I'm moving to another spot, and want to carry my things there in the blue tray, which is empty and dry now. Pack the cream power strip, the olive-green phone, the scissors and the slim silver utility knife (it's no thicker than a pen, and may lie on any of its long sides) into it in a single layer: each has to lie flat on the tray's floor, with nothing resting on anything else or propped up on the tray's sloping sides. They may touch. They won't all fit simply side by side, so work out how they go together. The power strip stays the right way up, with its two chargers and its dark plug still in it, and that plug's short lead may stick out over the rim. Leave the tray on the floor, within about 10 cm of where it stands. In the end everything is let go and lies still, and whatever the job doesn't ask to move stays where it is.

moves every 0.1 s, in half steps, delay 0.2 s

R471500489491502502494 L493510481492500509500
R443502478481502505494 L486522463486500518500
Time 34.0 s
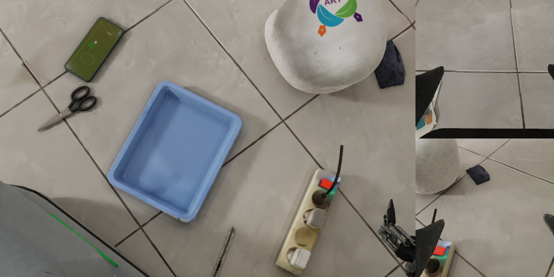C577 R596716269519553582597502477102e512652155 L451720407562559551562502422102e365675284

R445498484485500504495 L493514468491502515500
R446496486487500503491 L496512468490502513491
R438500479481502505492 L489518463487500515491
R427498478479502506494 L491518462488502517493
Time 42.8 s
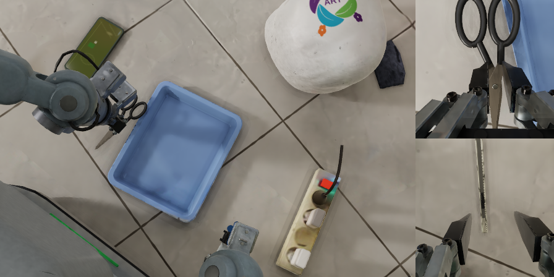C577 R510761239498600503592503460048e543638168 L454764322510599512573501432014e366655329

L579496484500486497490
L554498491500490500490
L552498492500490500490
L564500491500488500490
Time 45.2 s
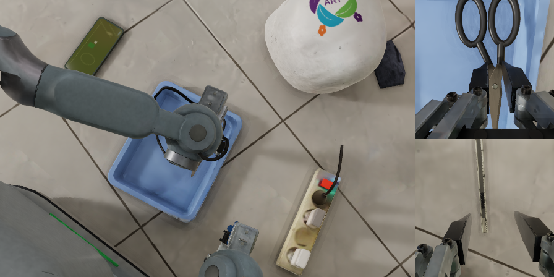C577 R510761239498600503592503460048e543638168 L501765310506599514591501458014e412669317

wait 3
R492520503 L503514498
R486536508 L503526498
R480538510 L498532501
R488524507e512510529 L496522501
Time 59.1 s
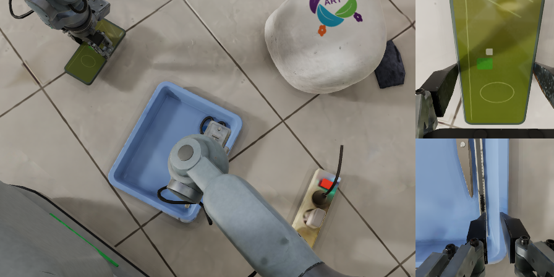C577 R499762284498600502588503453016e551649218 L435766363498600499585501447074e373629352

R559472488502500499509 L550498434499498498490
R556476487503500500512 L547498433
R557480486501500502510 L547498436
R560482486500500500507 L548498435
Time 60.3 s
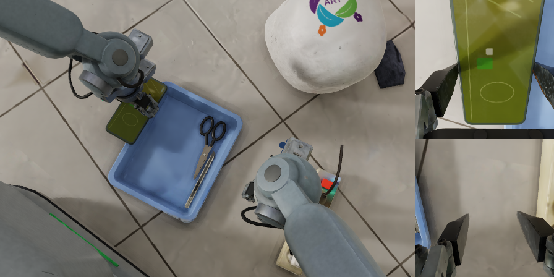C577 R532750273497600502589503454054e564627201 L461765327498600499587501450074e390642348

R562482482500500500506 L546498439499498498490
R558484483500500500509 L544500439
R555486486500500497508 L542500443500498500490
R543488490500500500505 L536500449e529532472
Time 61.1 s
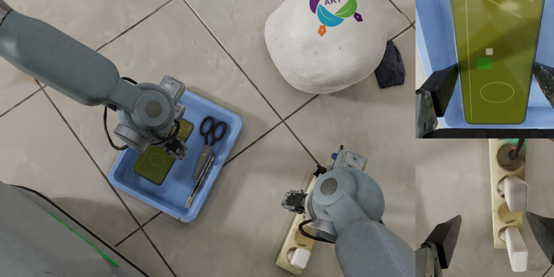C577 R551744267497600503589504454070e566615195 L476765306498600498587501451074e403653339

R519494495 L516498478
R513496497 L510500487
R512496499e507478512 L511500489
R512496499e508474517 L511498489
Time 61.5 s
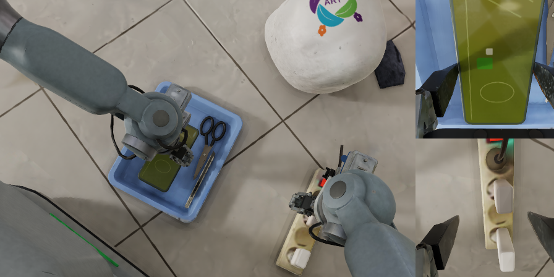C577 R555743266498600503589503454074e567612195 L479765302498600498588501452074e407655337

R515496496 L512498486
R512498499 L510498487
R509498498 L509500488
R507498499e505486509 L507500492
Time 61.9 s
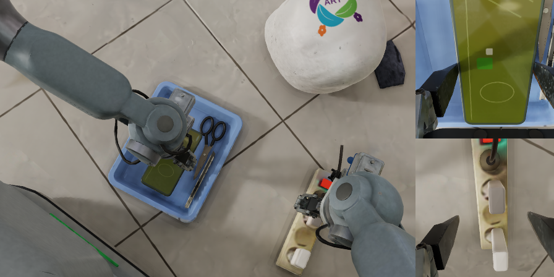C577 R557743266498600503589503454074e568609196 L481765300498600498588501452074e408656336

Re504488512 L503500498
hold
hold
hold
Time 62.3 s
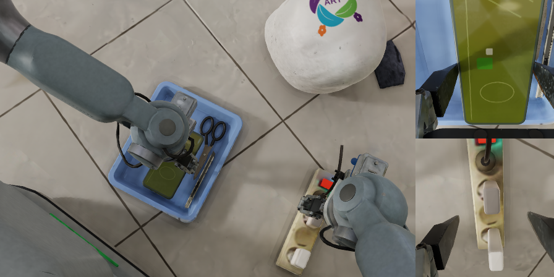C577 R558742265499600502589502454074e568607197 L482765298498600498588501452074e409656336

hold
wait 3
R500528497 L501512502
R499558496498498501500 L502526503500498500490
R497576487 L501530502
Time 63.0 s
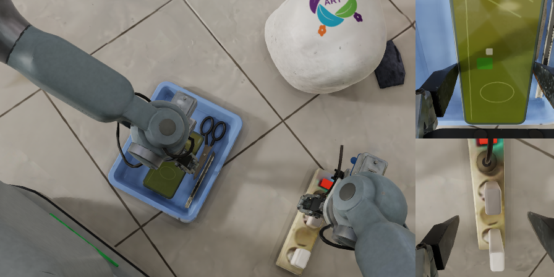C577 R558743266498600503589503454074e568608198 L482765299498600498588501453074e409657335

R499574486 L498526501
R502556486 L497518500
R501548489e501512534 L498514497
R502544493e502508539 L499512496
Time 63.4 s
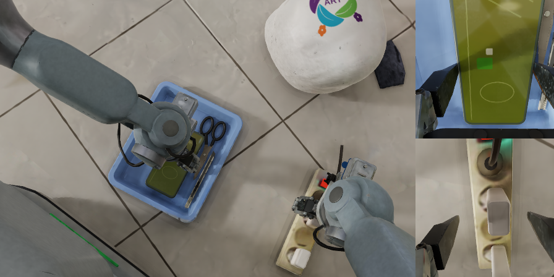C577 R558756265498600503589503455074e569613204 L482770299499600498589501454074e410658334

R502538493 L499512496
R506526495 L499508498
R501522494 L498508497
R499522493 L499508496
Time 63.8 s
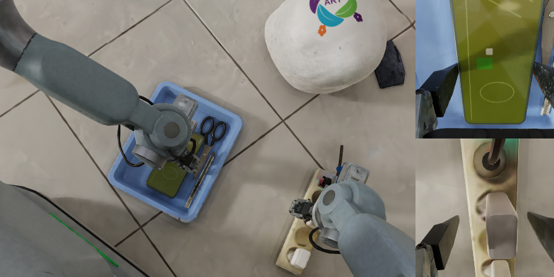C577 R558764265498600502589503455074e568616211 L482772299498600498589501454074e410659333

R498520494 L499508496
R501518494e500500523 L499506496
R499512496e502494522 L499504498e494508492
R504508495 L498506497e493510491
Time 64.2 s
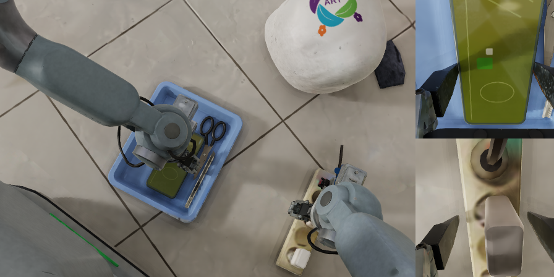C577 R558768265498600502589503455074e568618213 L482773299498600498589501454074e411659332

R503512498 L499506496
R502512499 L499506498
R499508496500498500460 L502504499500500500514
R499504496500498500460 L503500498499500498510
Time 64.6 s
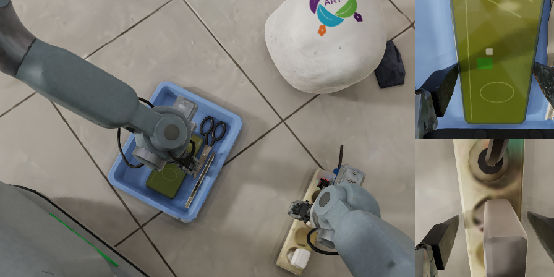C577 R558770265498600502589503455074e568618216 L482775299498600498589501454074e410660331

R498502494500500500460 L502500499499500498508
R498502494500500500460
R499502496500500500460e501496507
R499502496500500500460e501496507
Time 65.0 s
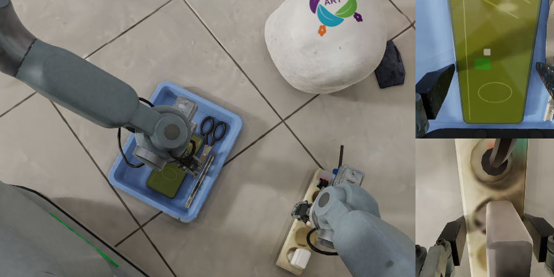C577 R558770265498600503589503455055e568619216 L482775299499600498589500454083e410660331

R499502493
R498502494
R498502494
R498502494
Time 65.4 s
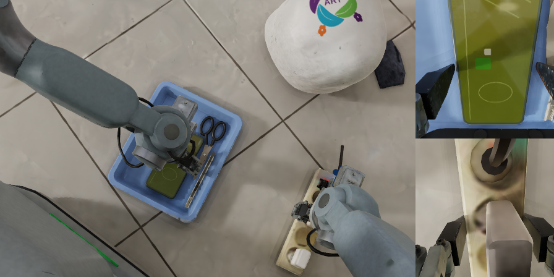C577 R558770265498600503589503455055e568617216 L482775299499600498589500454083e409660332

R501502494
R501502494
R498502494
R498502494
R498502494
R499502496
R499502496
R498502494
R498502494
R498502494
R496470495 L500474500
R493440498 L500446500
R472442519 L499438508
R449460539 L495446516
R433470541 L487454523
R433480544 L480462530
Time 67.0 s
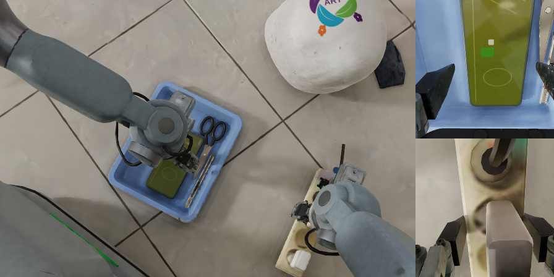C577 R555762265499600502589502455055e569614214 L481766300498600498588500453083e407658335

R434490546 L474470538
R430496544 L469474544
R457498526 L484482528
R457498526 L484486528
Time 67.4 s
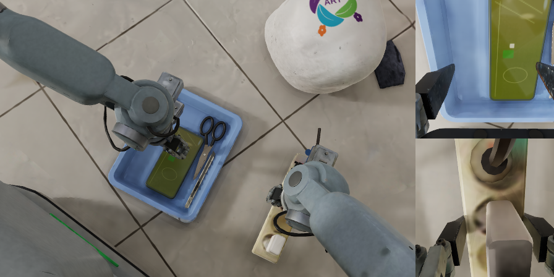C577 R542759273498600502589503455055e569615219 L475760306498600498589501453083e400653340

R449498532 L474486535
R427496543 L464486551
R452496527 L480490530
R457498526500500500490 L482490529
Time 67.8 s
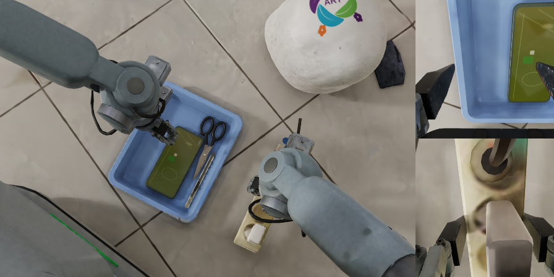C577 R532759278498600502589502455055e567618225 L469757313498600498588501453083e393649343

R448498530 L474486535
R427496543 L464484551
R455496527e488524514 L482488529
R457498526e487526510 L484488528
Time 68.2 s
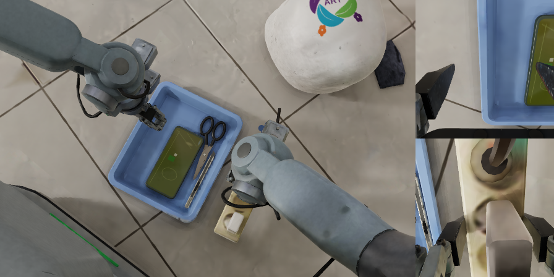C577 R522759284499600502589502455055e565622232 L463755321498600498588501453083e387645346

R448500530 L475486537
R429498542502502503490 L465486553
R456496529 L483490531
R461498525 L484488528
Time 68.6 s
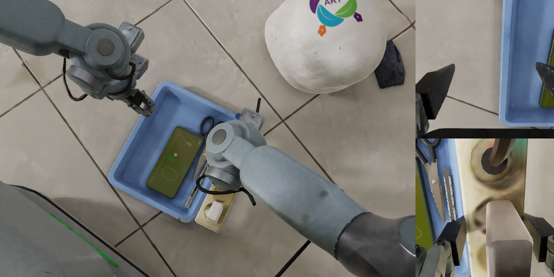C577 R511759289498600502589502455055e562627237 L457753328498600498588500453083e380641347

R450498531 L474486535
R428496541 L464484551
R458496527e479526519 L482490532
R462498527e478528514 L483490531
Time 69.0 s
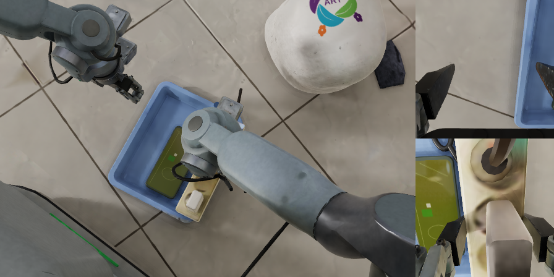C577 R501759295498600502589503454055e558632243 L452751335498600498588500453083e374636348

R452500532 L475488537
R428496541 L464484551
R455496527 L482490532e476492496
R461498525 L484490528e479494493
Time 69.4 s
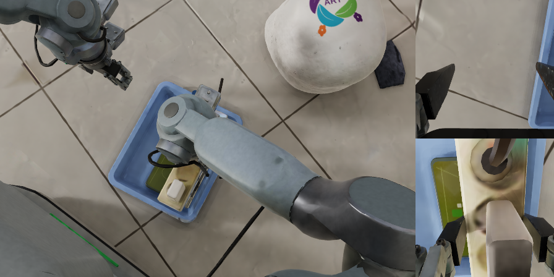C577 R492759300498600502589503454055e552637249 L446750341498600498588500453083e369632349

R455500530 L479490529
R437496536e460534523 L474490538
R463496524e473528508 L487492525
R473498518 L490494523
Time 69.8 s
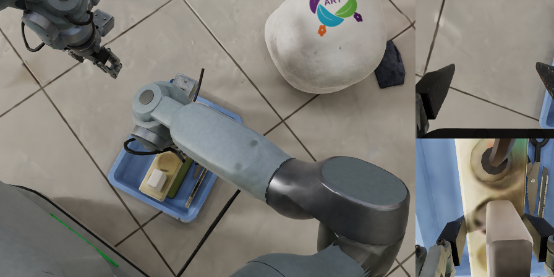C577 R482759305498600502589503454055e546640255 L441748347499600497588500453083e364629348

R475498520 L490494520
R469496522 L488494524
R477498516 L492494519
R484498512e485518497 L495494516
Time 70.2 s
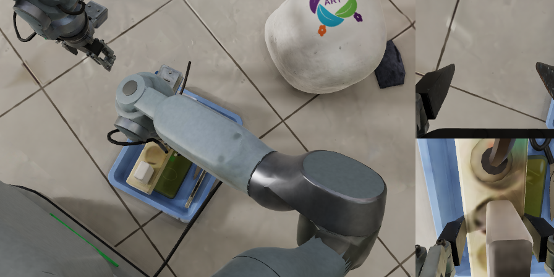C577 R476759309498600502589503454055e542644257 L438747350499600497588500453083e361627348

R486498511e485520494 L497496515
R482498509 L495496514
R483496511 L495496514
R486496511 L495496514
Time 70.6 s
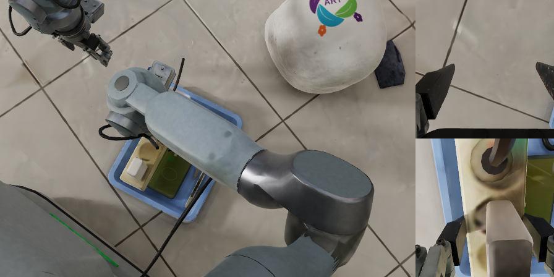C577 R473759311498600502589503454055e539647258 L437746353499600497588500453083e360626348

R487496513 L497496515e503484508
R492496509 L499496511e503486508
R496496505e494510495 L498498507
Re497508492
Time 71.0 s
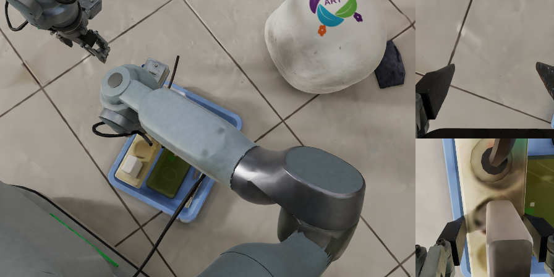C577 R470759312498600502589503454055e537648259 L436745355499600498588500453083e359624348

hold
hold
hold
hold
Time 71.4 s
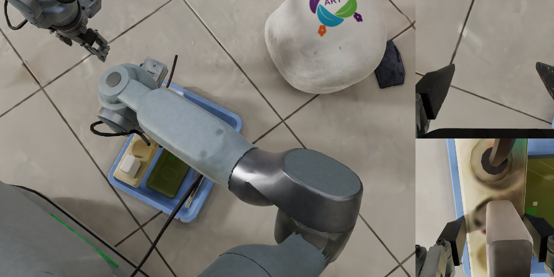C577 R470759312497600502589503454055e536649258 L436745355499600498588500453083e360624348

hold
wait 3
R498518501500502500490
R498532501
R497536500
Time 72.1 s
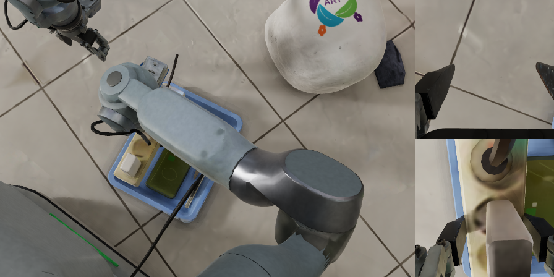C577 R470759313498600503589503454055e536649258 L436745355499600498589500454083e360624348

R496522498
R498518497e486520488
R496518498e485522487
R495520496
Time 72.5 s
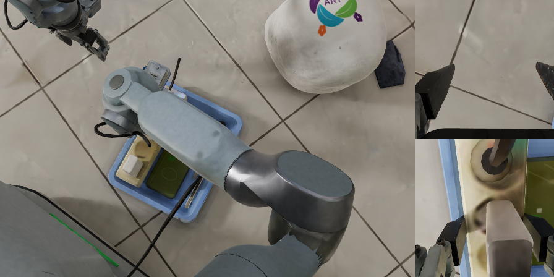C577 R470764313498600503588503453055e534651258 L436745355499600498589500454083e360624348

R499518498
R497510502
R494510499
R494514499
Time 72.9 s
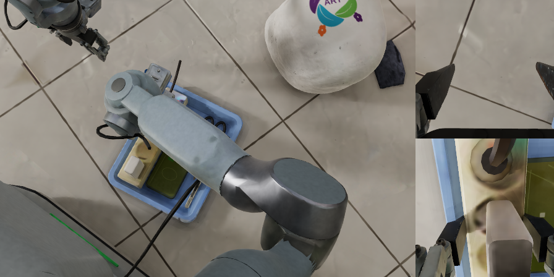C577 R471767313498600503588503453055e533654256 L436745355499600498589500454083e360624348

R496514498e487518490
R496508498500500500514e490516490
R496502498498502501511
R499502498498502501509
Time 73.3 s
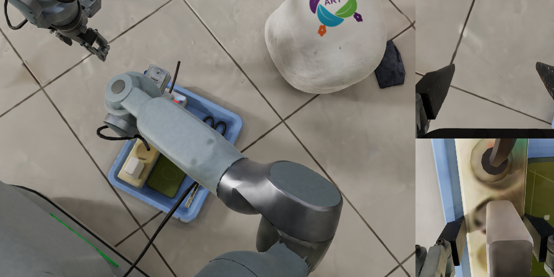C577 R470769313498600503589503454055e531655255 L436745355499600498589500454083e360624348

R499504498
R499504498
R498502497
R498500497
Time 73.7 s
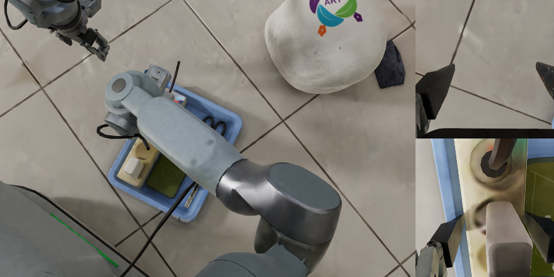C577 R470769313498600503588503453064e531656255 L436745355499600498589500454083e360624348

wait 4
R500472500
R500444500
R502414509502498499505
R502400509502498499505
R500394510503500500506e532472498
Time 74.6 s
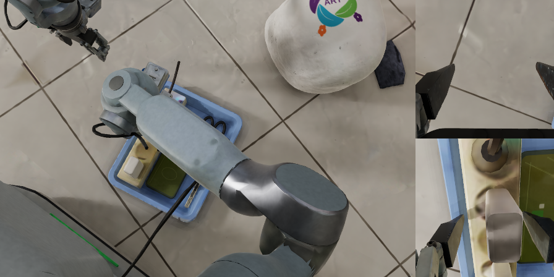C577 R470763312498600501588503453065e533654255 L436745355499600498589500454083e360624348

R503394510e533468500
R520398510503500500513
R540402512503498500512
R556420510503500500520
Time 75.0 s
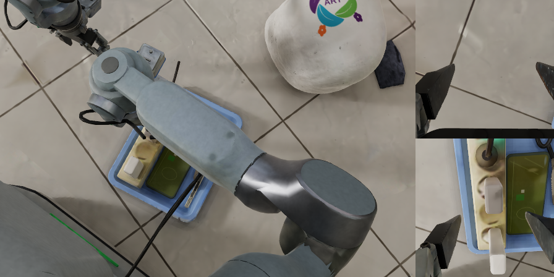C577 R470743312498600501588502453072e540648255 L436745355499600498589500454083e360624348

R560434512504500499514e554424501
R552450508502500499516e547420509
R551456511502498496510
R529476505502500499506
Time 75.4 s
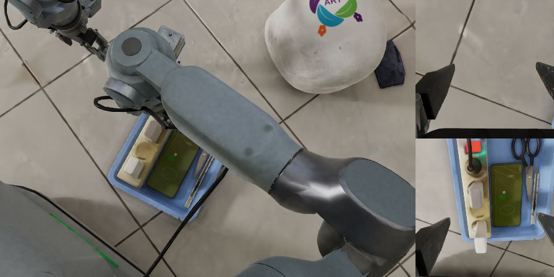C577 R479728313497600502588504452093e549638253 L436745355499600498589500454083e360624348

R512492503
hold
Re502490506
Re502490506
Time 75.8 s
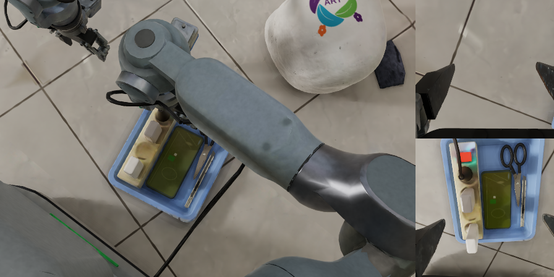C577 R484724313498600502588503453100e553632254 L436745355499600498589500454083e360624348

R504498502
hold
hold
hold
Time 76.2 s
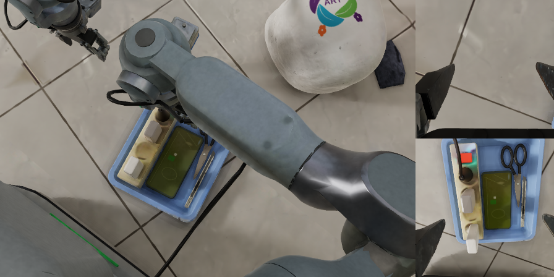C577 R484724314497600502588503453100e553631254 L436745355499600498589500454083e360624348

hold
hold
hold
hold
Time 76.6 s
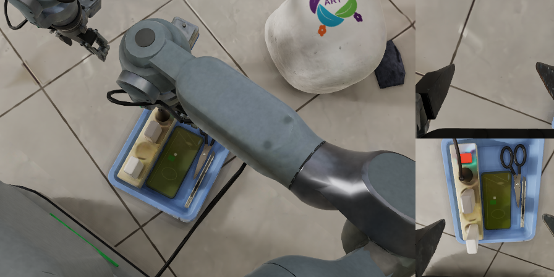C577 R484724314498600502588503453100e553631254 L436745355499600498589500454083e360624348

hold
hold
hold
hold
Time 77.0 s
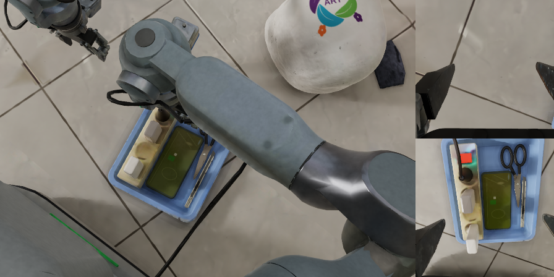C577 R484724314498600502588503453100e553630254 L436745355499600498589500454083e360624348

hold
hold
hold
hold
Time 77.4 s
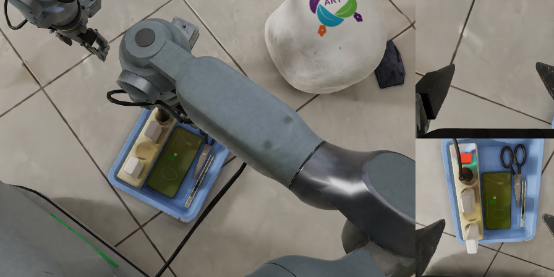C577 R484724314498600502588503453100e553630254 L436745355499600498589500454083e360624348

done
